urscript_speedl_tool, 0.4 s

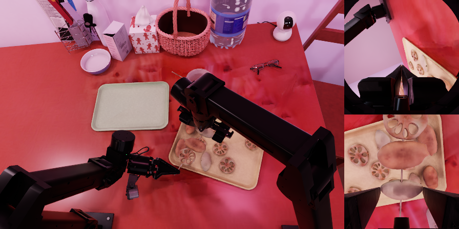R 44 658 306, 8 99 10, -82 1 58, 68. L -49 681 186, 94 31 -12, -26 91 33, 1. Camera 778, -8 87 49, 100 9 0

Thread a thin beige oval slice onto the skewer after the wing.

speedl(in_tool([0.031, 0.000, 0.000, 0.00, 0.00, 0.00]), a=5) # right
rq_move(70) # right
speedl(in_tool([0.000, 0.000, 0.000, 0.00, 0.00, 0.00]), a=5) # left
rq_move(255) # left
